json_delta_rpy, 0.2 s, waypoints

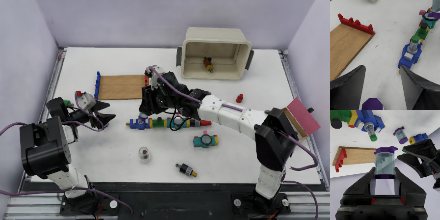R 311 110 174, 45 69 -57, -61 70 37, 34. L 333 254 113, 53 -84 -9, -85 -53 1, 51. Camera -184 49 954, 52 -1 -85, -1 -100 1

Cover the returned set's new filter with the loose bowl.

{"right": {"position": {"x": 12.3, "y": 18.7, "z": -10.2}, "rotation": {"roll": -7.9, "pitch": -15.3, "yaw": 2.7}, "grip": 0.00}}
